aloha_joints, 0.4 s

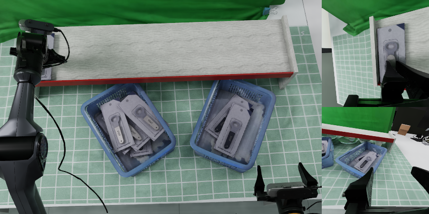R joints 4 3 1 -15 25 5, 174 -309 141, 92 -4 -39, 3 -99 16, 100. L joints 2 124 -115 16 65 3, 517 367 140, 31 27 -91, -5 -95 -29, 20. Camera 28 11 1024, 35 -1 -94, -2 -100 0
[0.031, 2.167, -2.001, 0.272, 1.131, 0.047, 0.20, 0.074, 0.044, 0.013, -0.260, 0.440, 0.091, 1.00]

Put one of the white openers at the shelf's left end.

[0.043, 2.154, -1.962, 0.270, 1.092, 0.052, 0.15, 0.074, 0.044, 0.013, -0.260, 0.440, 0.091, 1.00]
